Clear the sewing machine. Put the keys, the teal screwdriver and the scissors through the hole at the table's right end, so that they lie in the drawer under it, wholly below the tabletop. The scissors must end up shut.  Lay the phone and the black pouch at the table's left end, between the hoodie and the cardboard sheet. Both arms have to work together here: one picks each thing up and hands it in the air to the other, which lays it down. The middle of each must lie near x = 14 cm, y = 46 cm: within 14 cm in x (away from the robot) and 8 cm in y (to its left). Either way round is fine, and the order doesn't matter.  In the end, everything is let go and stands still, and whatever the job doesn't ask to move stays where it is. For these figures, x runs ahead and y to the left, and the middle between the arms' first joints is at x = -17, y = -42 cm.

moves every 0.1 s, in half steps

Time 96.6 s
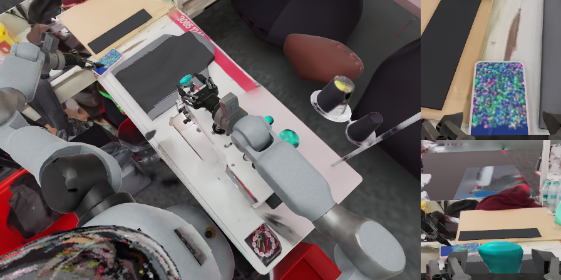C569 R483673371439526575577500563058e584646243 L379739439543572554579500439084e372646319

R500500500500500500460
R498500499500500500478
R499500497500498500480
R499498497500498500480
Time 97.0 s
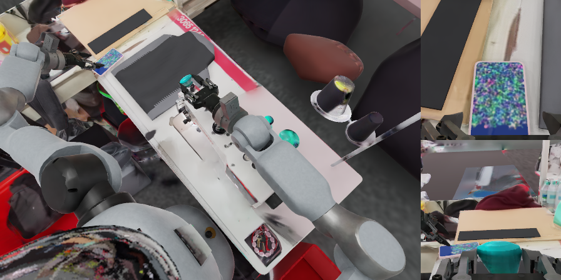C569 R483673371439526575577500563046e585646243 L379739439543572554579500439084e372646319

R498498499500500500480
R498470499
R498440499
R495446469501500498490
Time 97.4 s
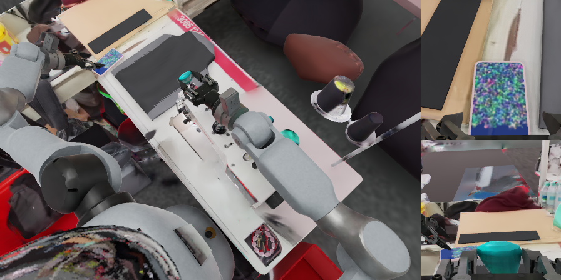C569 R483667370439526575578500563046e585643242 L379739439543572554579500439084e372646319

R497474438499500497490
R497496451
R498506453497502497490
R502516442496504494490
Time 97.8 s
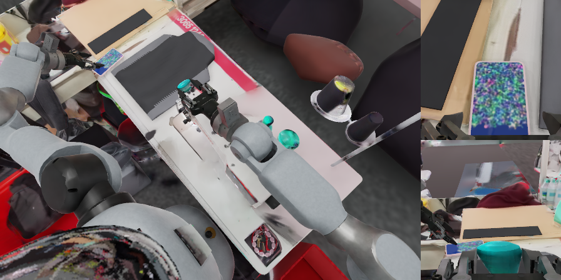C569 R483667360441529575579499562046e589643237 L379739439543572554579500439084e372646319

R497520425495502496490e519520454
R496514448e511520466
R497512449496500499490 L511482491501510498500
R502518440497502497490 L523464480503518497500
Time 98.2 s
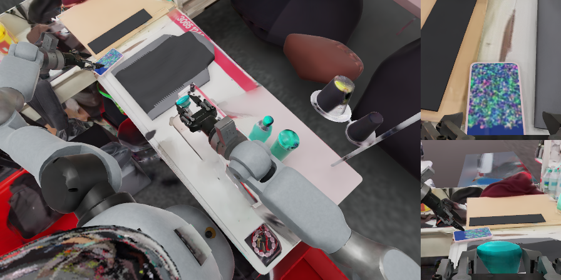C569 R482670349442533575579499561046e592645230 L380737437545572553576499436084e372645318

R500524427495502496490 L528452479506522496500
R497518449 L523468486503516497500
R503520453495502496490 L519474481503516497507
R511530445494502494490 L529466474503520497507
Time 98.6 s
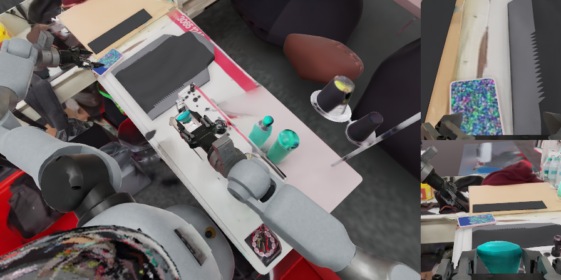C569 R483674337444537575580499560046e595645223 L385730434554569549568499426087e370642317

R509536432492502493490 L533460469504520495505
R507522458495502496490 L523476480503514497500
R508526461495500496490e511480478 L525486474503510497500
R520538456491500495490e515474471 L535486463503510497500
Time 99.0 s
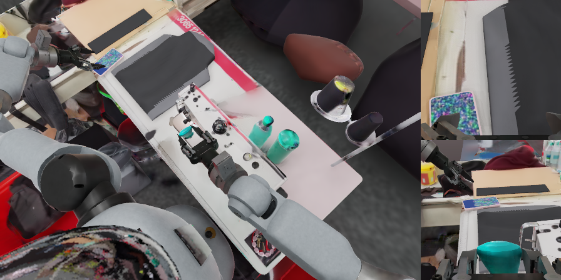C569 R485680328446542573580499560046e597644217 L390725428560566545561499421090e368641313

R526548445488500492490 L542484455503512497500
R517532466494500494490 L532486472503510497500
R517532468494500494490 L535492469503508497500
R524542459492502493490 L540498454501506496500
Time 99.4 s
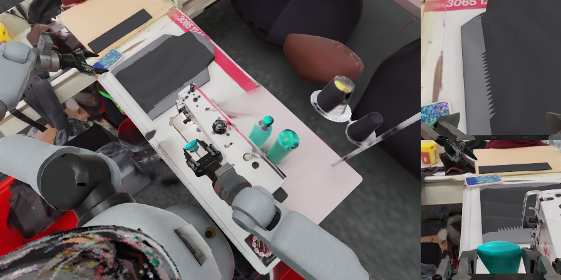C569 R488688319448549570580499560046e599642211 L397723421564564543557499418090e364640306

R528550450490502493490e513474466 L547500444502506494500
R519536466493500496490e510472482 L539498462501504496500e490512459
R523534467492500493490 L539498462503504497500e492514458
R528544459490500493490 L547494458504504495500
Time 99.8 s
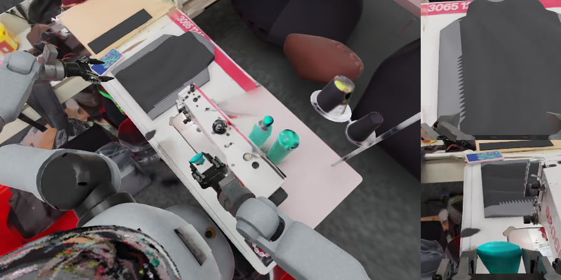C569 R493696311450555567580500560046e601638206 L404723412566562543555498417090e362642296

R528550450490500493490 L551498445504506495500
R521536467494500494490 L537498463503506497500
R519534466492500493490e504478487 L537498462503506497500
R524542457490502493490e505474483 L544498455503504497500
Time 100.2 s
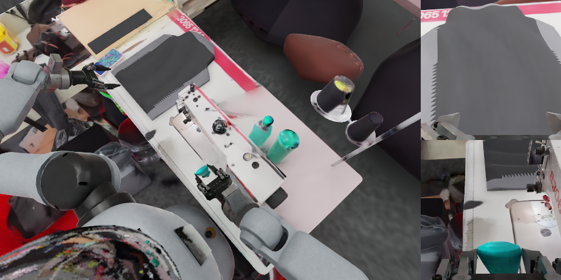C569 R497705303453561563580500560046e602636201 L411722404569559542553499415090e361643288

R530550451490502493490 L548500442501506496500
R521536467494500494490 L538500460501506496500
R524532466492502493490 L537500462501504496500e501512465
R530536457490502493490 L542500453503504497500
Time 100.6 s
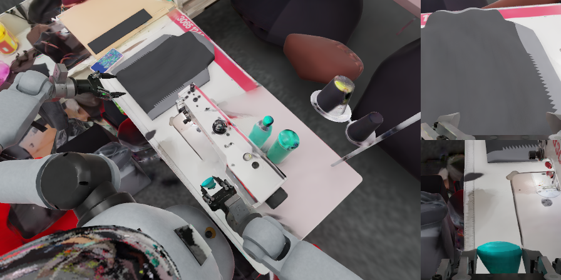C569 R502713295456567560580499559046e603633197 L418723395571557541551498414090e361643280

R537544449488502492490e505474472 L554498444504506495500
R527528469493502496490e504472489 L539498462503506497500
R531522468493504496490 L536500461501504496500
R542524459490506493490 L542500455504504495500
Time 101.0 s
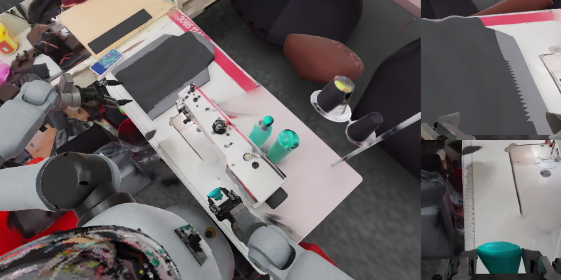C569 R508719287460573556582500558046e603629192 L426722386574554541549498413090e361645273

R550530449488508492490 L550502441504506495500
R531516470493504496490 L535498463
R535514469493506496490e500468481 L535498463501504496500
R548514461490508493490e498458472 L540500454503504497500
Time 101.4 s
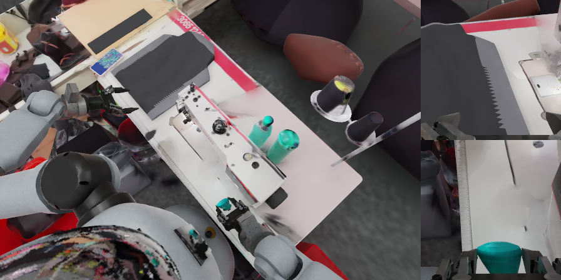C569 R515723279465578552584501554046e603625186 L433722378576551540547499412090e362645266

R560518450488510492490 L548502442502506494500
R539510469493506496490 L536498461501504496500e510512470
R539510469491506495490 L535500463503502497500e510514468
R549512459490508493490e495464471 L546500456504502495500
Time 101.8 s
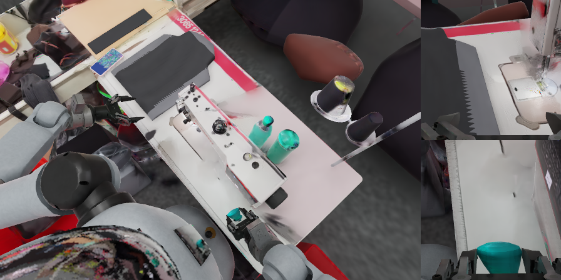C569 R524726271471583548586501550046e602620178 L440723369578549539546499411090e363646258

R559516454490510493490e491458463 L555502446502504494500
R542510467494506494490 L541500465501504496500
R541512469490508493490 L541502465503504497500
R548516461485508493490 L548506456504502495500
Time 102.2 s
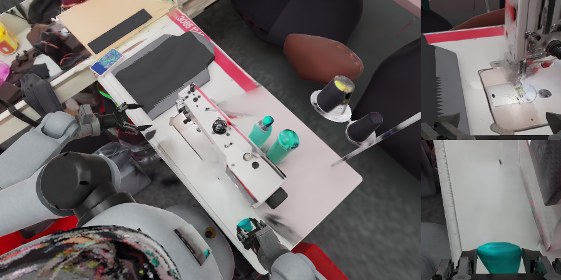C569 R533728263477587543589500546046e601614173 L448724361580546539544499410090e365647253

R558520458486510491490e492462485 L559506445502502494500
R558524464484510491490e498460514 L562506451502502494500
R552528468480508490490 L562506451504502493500
R553530473481508488490 L562508451504502493500
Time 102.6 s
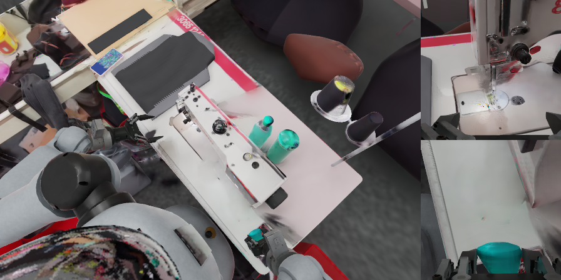C569 R543733255485593533592501540046e601608175 L459726351581543539544499410090e368649246

R545532479480506490490e508472561 L562508451502502494500e500490494
R537534482480506490490e509468585 L564508451502502494500e493486502
R540536486479504487490 L559512445502502494500
R526524491488502492490 L538506468
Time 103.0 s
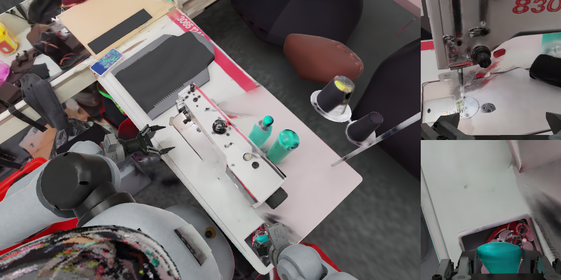C569 R549740251492598520593500537046e602604188 L470728341583540539543499410090e369648244

R517528499493502496490e499486563 L540504473e491494514
R514538494491502495490e497486581 L552508468503502497500e489496522
R521542492488500492490 L561512454502504494500
R514528496493500496490 L540508473
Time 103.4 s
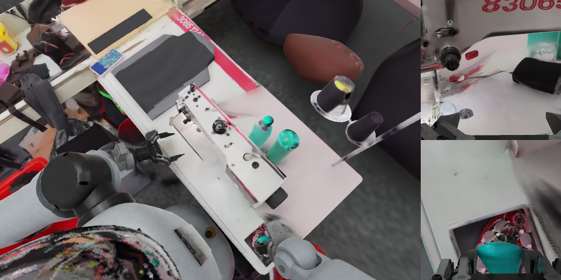C569 R551746250495599514593500536046e602604201 L479730335584538540543499410090e368649246

R508524501494500498490e493492554 L534504486501500496511e492506525
R506524500e490488564 L534506492501500496511e488506536
R511524499497498497490 L536508486501504496509
R509520497 L530508491
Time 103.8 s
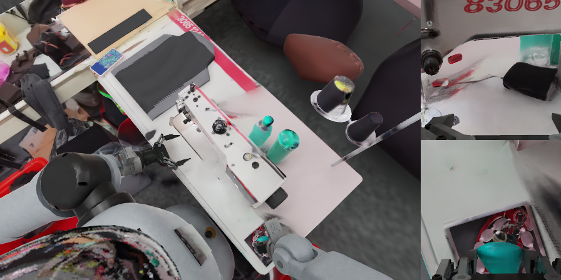C569 R552751249495599511593500536046e600603209 L485731333585535540543499410101e368651249

R506518500497502497490e492498537 L523508495
R506514500e489492543 L518506495e494504525
R508510502 L514506496e491500529
R510508501 L513504494501500498500
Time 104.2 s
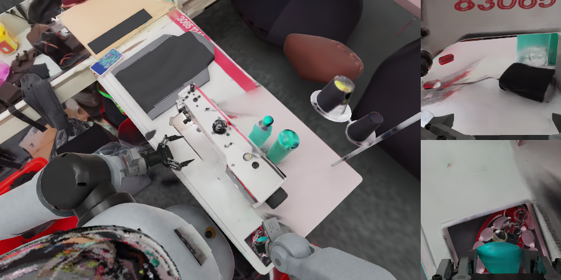C569 R552753249497599510594500535046e599603215 L488732333585535540543499410101e367652252

R506508502 L513504494
R504508501498500499490e492496525 L513504498
R504508501e490494530 L511504497e496504520
R508506502 L509504499e493500521
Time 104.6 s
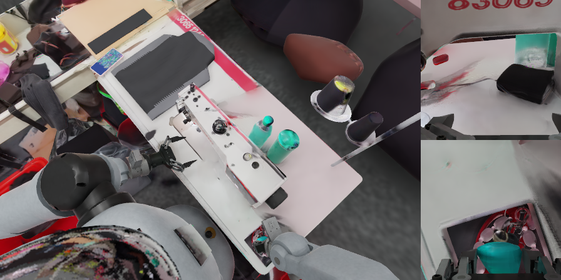C569 R552754249496600509593500536046e598603218 L490733332585535541544499410101e367653253

R508504501 L506502496
R506502502
R503502503
R503502503
R503500503
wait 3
R502504501
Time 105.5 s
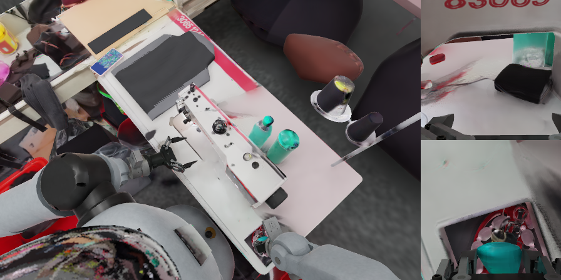C569 R553755249497600509594500535046e598603219 L491733332585535540543499410101e367653254

R502508501
R500512500
R500510500
R501510498
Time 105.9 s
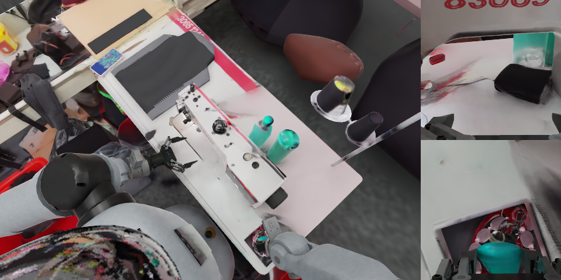C569 R553757249497600509594500535046e598604219 L491733332585534540543499410101e367653254

R499510497
R499512497
R498508499
R501508498
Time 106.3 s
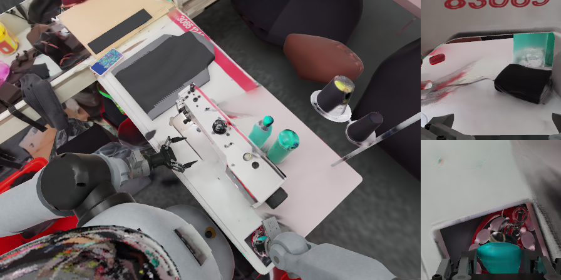C569 R553758249497600509594500535046e598606220 L491733332585534540543499410101e367653254

R499510497
R499512497
R499510497
R501510498
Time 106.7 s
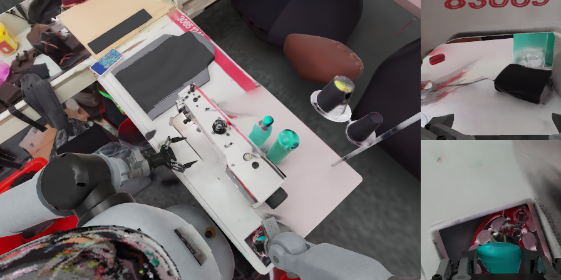C569 R553760249497600509594500535046e598607221 L491733332585534540543499410101e367653254

R501510498
R501512498
R499508497
R499508497
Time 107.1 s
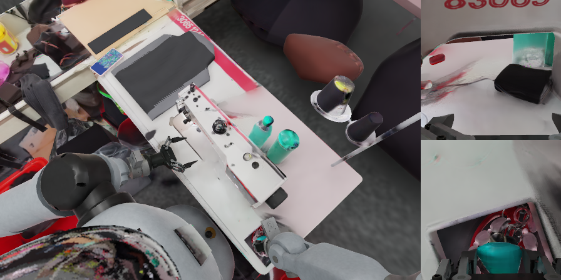C569 R553762249497600509594500535046e598609221 L491733332585534540543499410101e367653254

R498510499
R500512500
R500500500
R500500500
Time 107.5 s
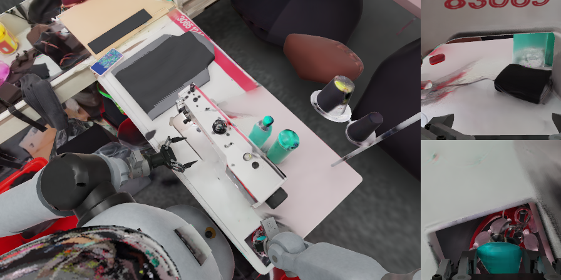C569 R553763249497600509594500535046e598610222 L491733332585534540543499410101e367653254

hold
hold
R499502497500500500514
R499502497500500500511
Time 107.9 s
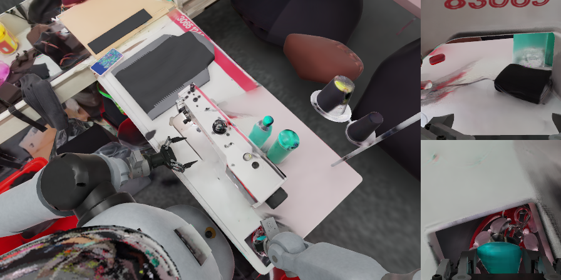C569 R553763249497600509594500535050e598610222 L491733332585534540543499410101e367653254

R499500497500500500509
hold
hold
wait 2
R500472500
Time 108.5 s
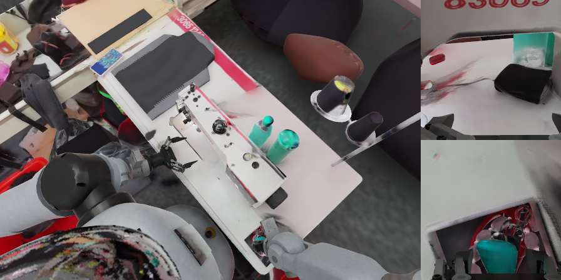C569 R553762249497600509594500535056e598609221 L491733332585534540543499410101e367653254

R500444500
R499428502
R497426503
R497426503
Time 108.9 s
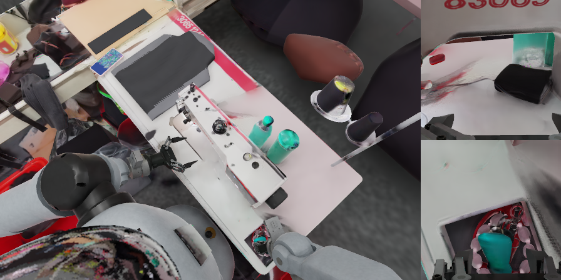C569 R553749249497600509594500535056e597598216 L491733332585534540543499410101e367653254

R497428501
R499456502
R499484502e491478503
Re494492511
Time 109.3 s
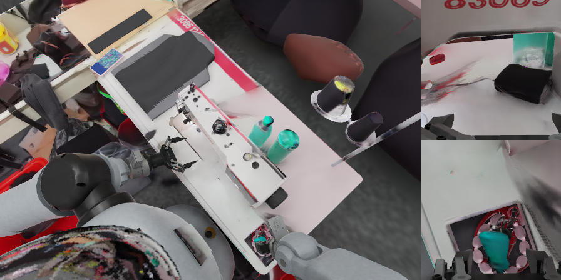C569 R553742249497600509594499535056e596590213 L491733332585534540543499410101e367653255

hold
hold
hold
R486496504509496505500 L527510509501510498500
R476494509518492510500 L554520515501520498500
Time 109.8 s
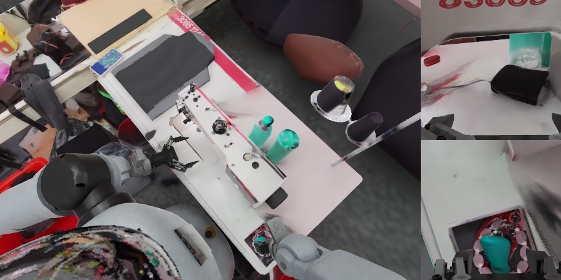C569 R551741251495599514593500538056e596590212 L494734333587534536539499408101e367656259

R473496504520492510500 L562524522500522500500
R474496502520492510500 L561526519499522502500
R470496503521492513500 L563526518500522500500
R472496502519494512500 L558526516500520500500
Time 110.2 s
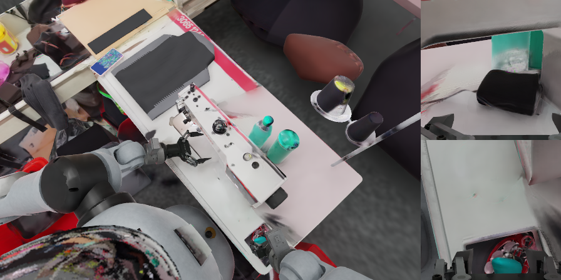C569 R546740253486595528590500544056e598592204 L508739336592533522524499403101e371667274

R470496503522494511500 L556528516499518502500
R463496509525490512500 L562528518499518502500
R472498504516494509500 L546520513498512499500e535542536
R464500514513494511500 L543520510498508499500e535540522
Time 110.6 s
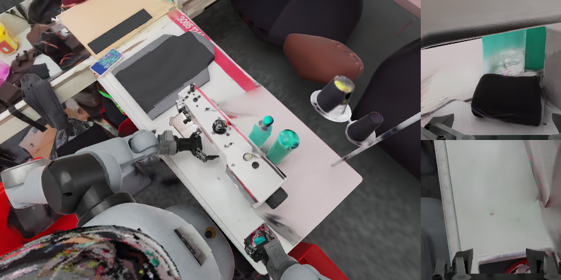C569 R539739255477588541587500549056e600596199 L518743339593534512513499401101e378676285

R448498532522492511500e514548490 L551526506497508501500
R464502520512496508500e509538490 L536514507
R464504522506498506509 L524512503
R456502540511494506509 L525514500
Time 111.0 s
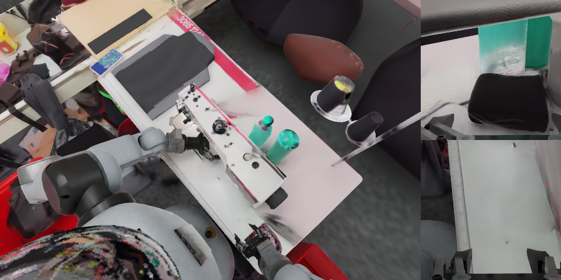C569 R530739260470583548585500553060e602603199 L526746340594534509510499401101e383681288

R445502541511494506507 L533510502
R469504526505496504500 L518508502
R472502521503498503508 L515508500
R476502524506498502507e503528509 L515510500
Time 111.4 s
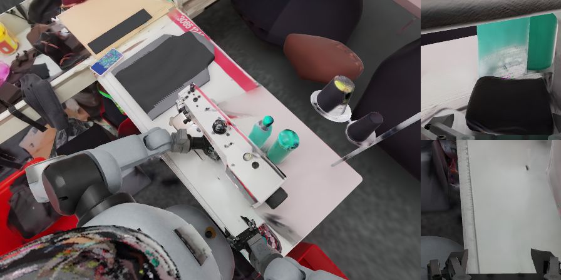C569 R523739266467580550583500555068e602609204 L530747341594534509510499401101e386684289

R470502522505498504505e503530509 L516508501
R479504519503498503500 L512506502
R484502516 L511504499
R487502515502500501500 L509504499
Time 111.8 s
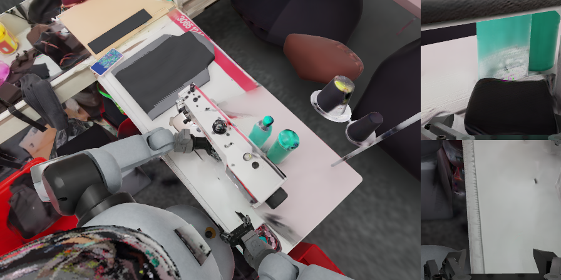C569 R518739269465578552583500556070e602613207 L532748341594534509510499401101e388686290

R490502512504500501500 L506504500
R491502508 L504504499
R493502508 L504504499
R493502508 L504504499
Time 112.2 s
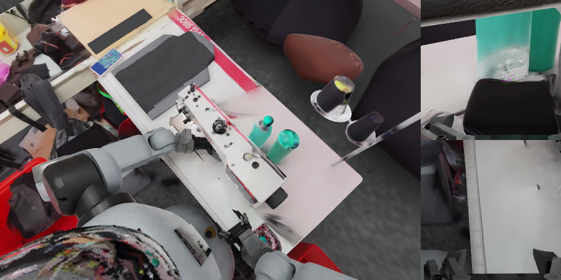C569 R516739271464577553583500556070e602615208 L533748341594534509510499401101e389687290

R493502508502498501500 L504504499
R496502507 L504504499
R498500506 L503502499
hold
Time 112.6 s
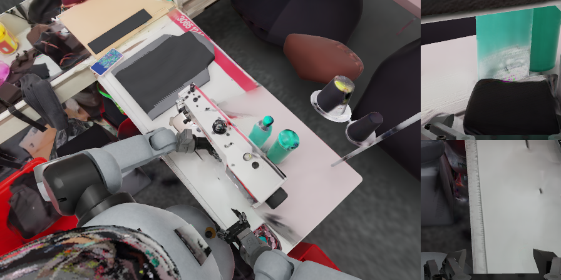C569 R515739271463577553582500557070e602615209 L534749341594534509510499401101e390687290

hold
hold
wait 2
L500500500500500500460
L500500500500500500460
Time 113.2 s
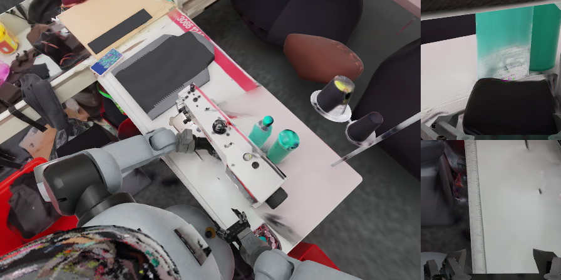C569 R515739272463577553582500557070e602615209 L534749341594534509510499401083e390687290

L500500500500500500460
L500500500500500500467
L500502500500500500472
L500502500500500500472
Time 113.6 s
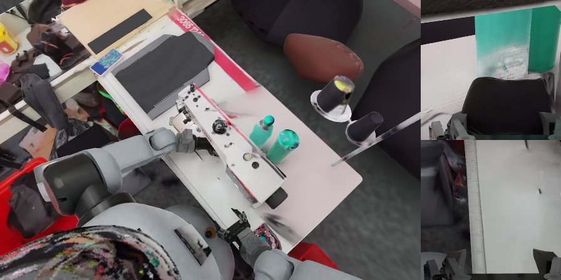C569 R515739272463577553582500557070e602615209 L534749341594534509510499401069e389687290

L500502500500500500472
L473500512
L445500527
L454502525
L454502519
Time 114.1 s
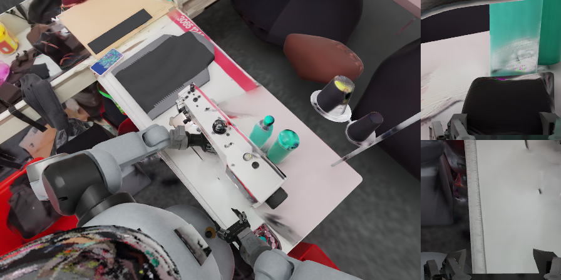C569 R515739272463577553582500557070e602615209 L526749345594534509510499401068e386684291

L440500518
L452502518
L458500495
L445500474
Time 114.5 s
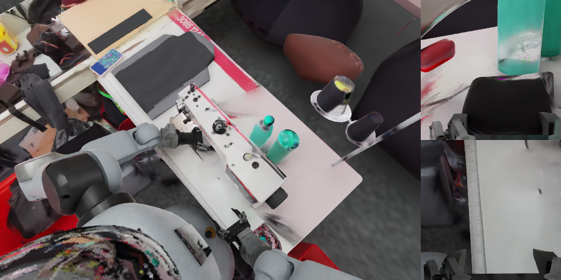C569 R515739272463577553582500557070e602615209 L516749346594534510511499401068e381679289

L449500475e472476468
L450500472e476476465
L445498463
L449498463
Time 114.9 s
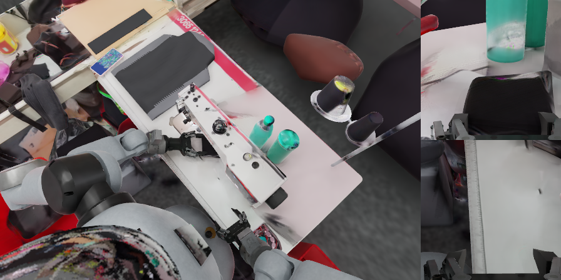C569 R515739272463577553582500557070e602615209 L506749340594534510511499401066e375673283

L449498463500506500490
L444498459500510500490
L462498475500508500490
L474498483500516500490
